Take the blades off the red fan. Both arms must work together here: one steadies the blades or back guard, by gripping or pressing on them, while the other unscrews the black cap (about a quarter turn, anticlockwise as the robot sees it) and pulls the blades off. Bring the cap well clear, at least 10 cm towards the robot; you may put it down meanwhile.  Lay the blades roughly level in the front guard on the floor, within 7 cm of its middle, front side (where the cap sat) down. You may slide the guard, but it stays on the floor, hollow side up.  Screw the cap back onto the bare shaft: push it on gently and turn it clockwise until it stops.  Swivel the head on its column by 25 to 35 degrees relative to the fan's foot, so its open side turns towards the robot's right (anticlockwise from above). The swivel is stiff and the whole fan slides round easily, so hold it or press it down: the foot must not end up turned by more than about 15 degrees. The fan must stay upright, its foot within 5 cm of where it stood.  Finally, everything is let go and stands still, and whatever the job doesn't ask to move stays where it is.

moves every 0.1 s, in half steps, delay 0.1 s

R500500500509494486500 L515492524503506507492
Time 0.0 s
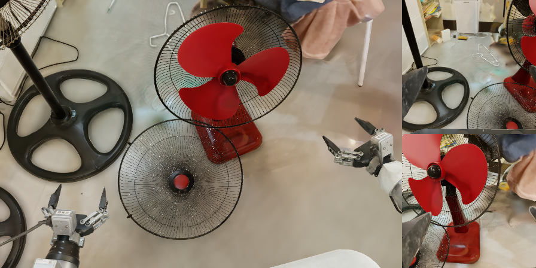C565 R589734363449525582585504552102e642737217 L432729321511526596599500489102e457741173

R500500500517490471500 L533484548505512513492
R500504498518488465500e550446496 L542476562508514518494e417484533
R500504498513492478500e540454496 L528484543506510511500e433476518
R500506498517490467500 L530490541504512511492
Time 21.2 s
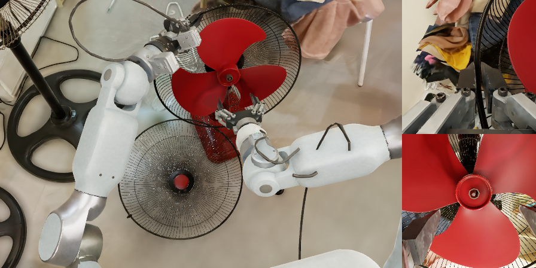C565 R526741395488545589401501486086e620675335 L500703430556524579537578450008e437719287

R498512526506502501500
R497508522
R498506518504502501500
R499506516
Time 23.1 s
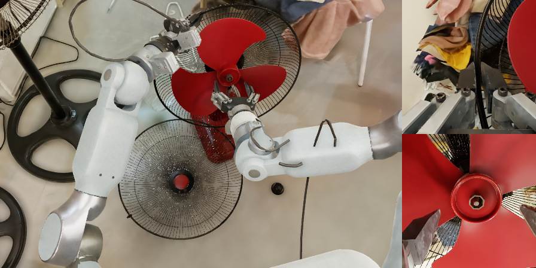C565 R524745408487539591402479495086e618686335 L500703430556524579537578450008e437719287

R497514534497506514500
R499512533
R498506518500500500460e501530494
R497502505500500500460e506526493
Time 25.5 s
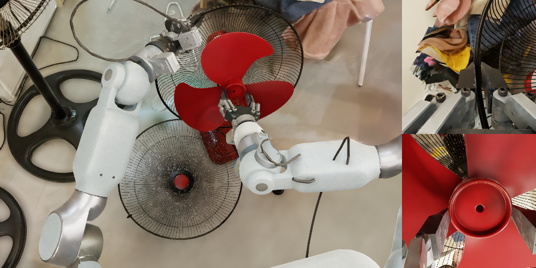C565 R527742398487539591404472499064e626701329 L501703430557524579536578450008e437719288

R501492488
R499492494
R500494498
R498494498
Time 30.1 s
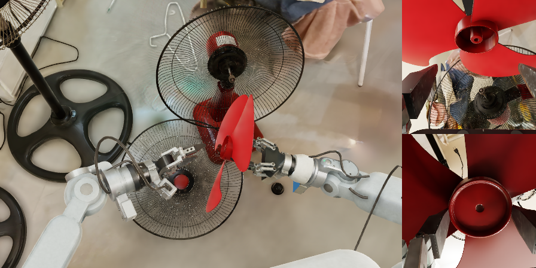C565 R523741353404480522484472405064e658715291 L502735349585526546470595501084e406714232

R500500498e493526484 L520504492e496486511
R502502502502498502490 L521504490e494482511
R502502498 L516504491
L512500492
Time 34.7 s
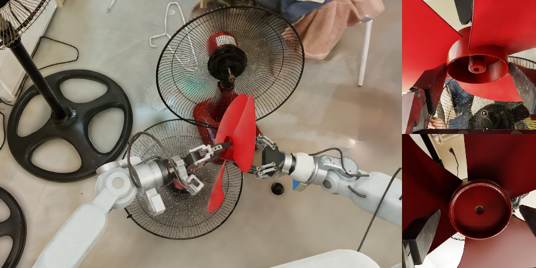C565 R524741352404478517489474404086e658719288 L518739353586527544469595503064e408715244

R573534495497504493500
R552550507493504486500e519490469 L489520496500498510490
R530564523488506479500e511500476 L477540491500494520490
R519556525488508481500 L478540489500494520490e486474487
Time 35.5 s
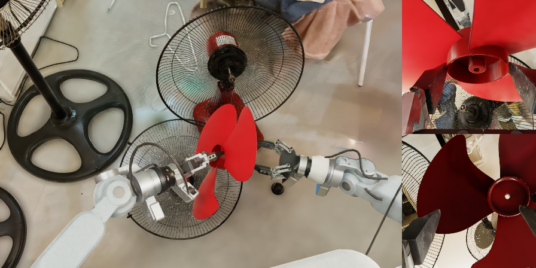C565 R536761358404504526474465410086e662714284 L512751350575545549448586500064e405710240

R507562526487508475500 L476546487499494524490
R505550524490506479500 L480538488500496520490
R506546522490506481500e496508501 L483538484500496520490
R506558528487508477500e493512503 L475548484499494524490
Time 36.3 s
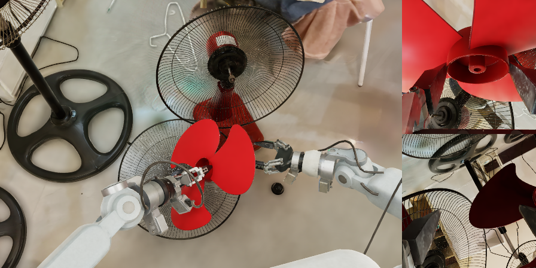C565 R538783368412536531455461420086e660716286 L504766347554565553425566495064e404708238

R505548524490506479500 L483542484500496520490
R511562527487508475500 L477550483498494526490
R506546522490506481500 L485542484498496520490
R510548521490506479500 L487542483498496520490
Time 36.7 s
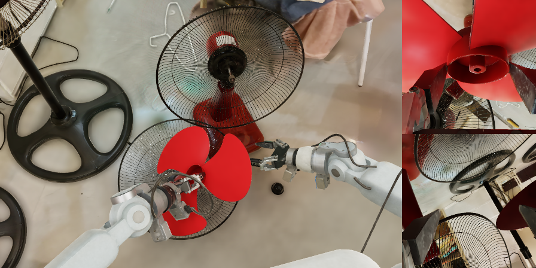C565 R539795373420552531446462425086e657718290 L499774345541573555416553492064e405709239

R516562520485508474500 L473552482498494526490
R509542514490506481500 L485540483496498518490e508522502
R512542513490506481500 L485542483498496520490e512526503
R522558511485508472500 L472552488500492529490
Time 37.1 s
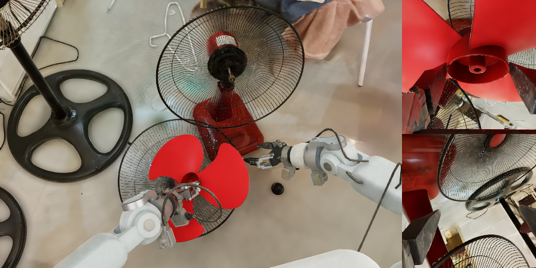C565 R541805376431566530437464431086e654721293 L496783343527578556409539489064e406712240

R525564507482510470500 L474564476498494530490
R528560504484510470500 L474566476498494530490
R535560497484510470500 L469568483497492532490
R537558492482510470500 L470570485495492532490
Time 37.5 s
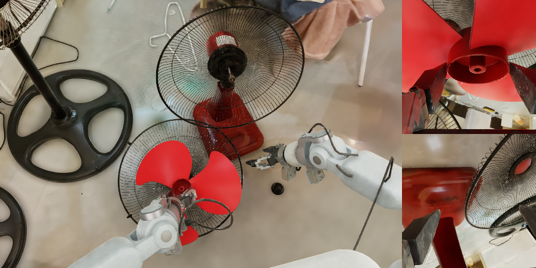C565 R547819377449582525425471440086e649724297 L490794340506582558403518484064e410718244

R538550486484508472500 L476568507496494528490
R536542483485508474500e483490531 L480568526498494526490
R532532486490506479500e491478533 L482552527500494520490e537542528
R534528485490504479494 L492540537498496510490e533534526
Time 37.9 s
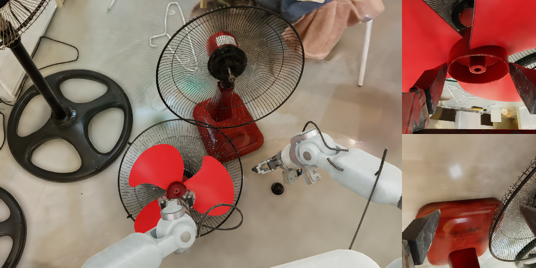C565 R554829374467593517417480448086e644725302 L486806344488581557402499480064e417726251

R538532477489506477494 L497534553497498505490
R534532477490506479495 L499526561
R536530477488504479500e484474537 L500522566
R540530478488504479500e481468543 L500522566
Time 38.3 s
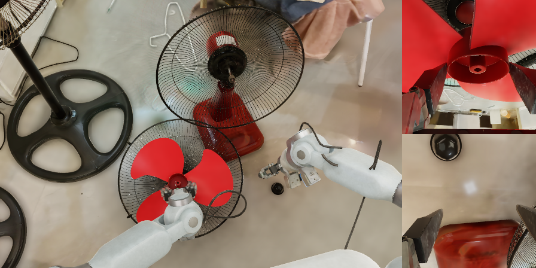C565 R561835369481598510413488453081e642724306 L487813353484582556402496479064e423731258

R538526486492504480500 L499520561
R525518489495504487500 L496512538
R519516488494502489500e485484523 L496520520
R521516490494502489500e484480527 L499528512
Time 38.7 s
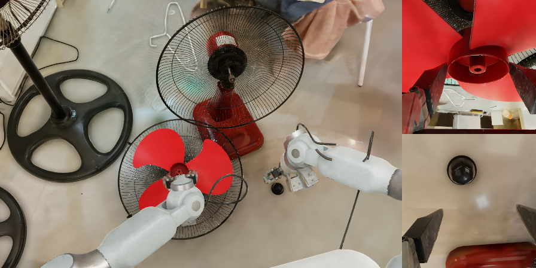C565 R567841365493600503410495457081e638720312 L488817364484581556402496479064e428733264

R522514494496502489500 L498530508
R517512496498502491500 L497528503
R513510495497502493500e487482522 L500524502
R510510492497502493500e484476527 L502520502
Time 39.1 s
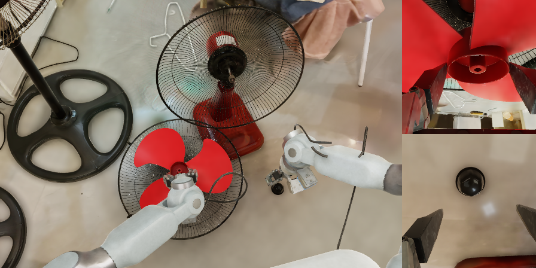C565 R570843363499600500409499458081e636718316 L488821365484581556402495478064e430734265

R515506499497500493500 L500518500
R513506499497502493500 L500518502
R513508497497502493500 L500518502
R507506495e485476523 L500514500
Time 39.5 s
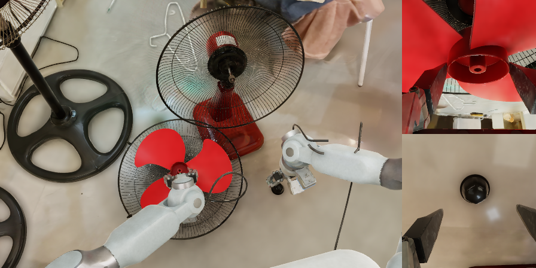C565 R572844363503600498409502459081e634715319 L488824366484581556402495478064e431735265

R505504497e489474522 L500508498
R507500506 L501504496
L503502497
L501502496
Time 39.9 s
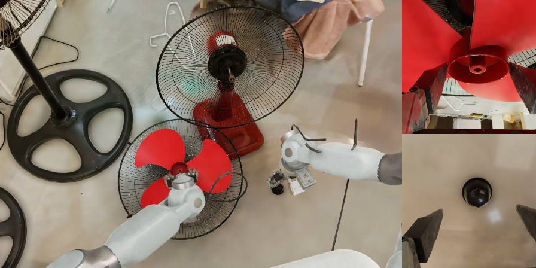C565 R573845362504600498409503459081e632712321 L488825367484581556402495478064e432736266

L501502496
hold
hold
hold
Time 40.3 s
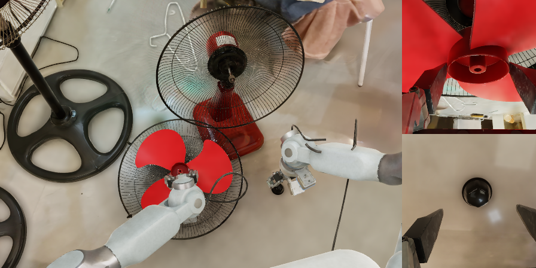C565 R573845362504600498409503459081e632713321 L488825366484582556402495479064e432736266

hold
R500524500500500500489 L498524500
R500544500500500500489 L498544500
R503552495498500500492 L497552495
R507544495e470502516 L497542497
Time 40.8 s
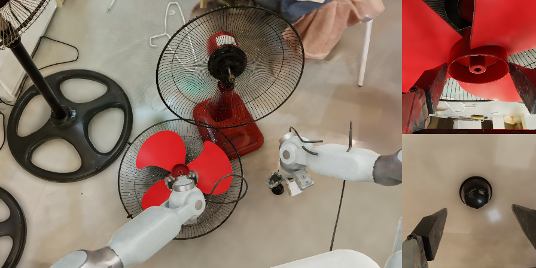C565 R572851362503600498409502459071e629715322 L488831366484581556402495479064e434737266

R506532499500502498487e471494518 L498532502
R507522504500500498487 L500526500
R503518503500500500490 L500522500
R504518501 L500520500
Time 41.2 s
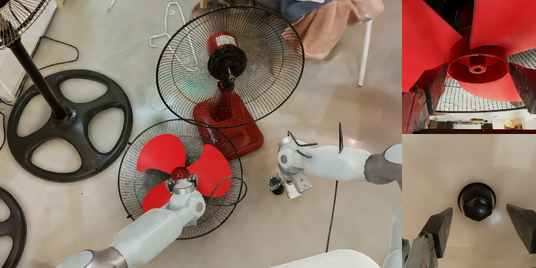C565 R572856363503600498409502459059e624715324 L488836366484581556402495478064e436739266

R503516497e481492512 L500516500
R503514497e480488516 L500516500
R506510501 L500516500
R505508503 L500514500
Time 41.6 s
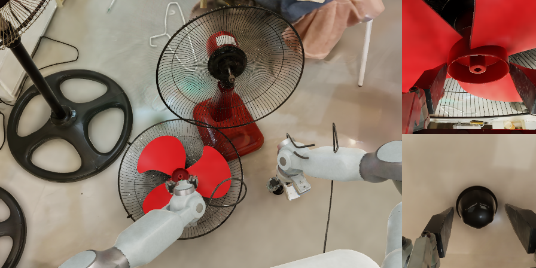C565 R573859362504600498409502459058e621715326 L488839366484581556402495478064e437740266

R502506500500500500460 L500508500500500500523
R500504498500500500460 L500504500500500500523
R501502496500500498460e495496505 L502502500500500500520
R501502496500500498460e495494505 L500502500500500500507
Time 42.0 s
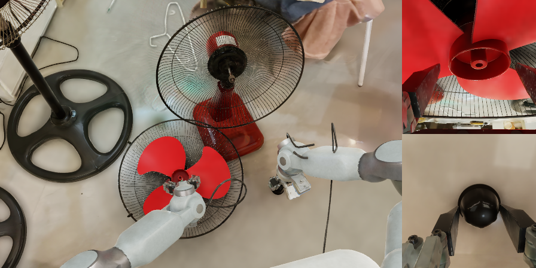C565 R573860363503600498409502459045e621715326 L487840366483581556403495478082e438740266

R503502497500500500460
R503502495498500500460
R503502495
R503502495
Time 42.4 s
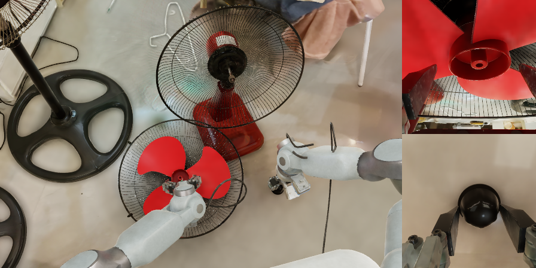C565 R572860363504600498409503459045e620714327 L487840366483581556403495478086e437740266

R503502497
R503502497
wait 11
R502456498 L504468482
R502410498 L508434465
R487380512506498501490 L513412470
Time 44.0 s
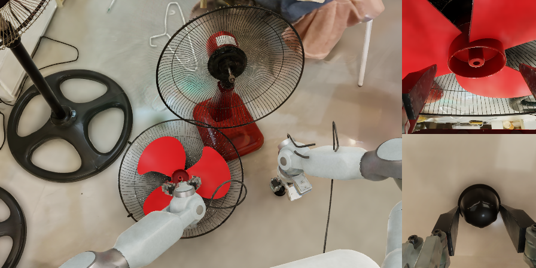C565 R575853361506600497409504460045e624710327 L487835362482581555403494478086e435739265

R470378514509496504490 L516404485
R459382512514492503490 L509396496
R457384517518490500490e521430507 L507396497
R444386521524488501490e510434508 L503398503506504499500
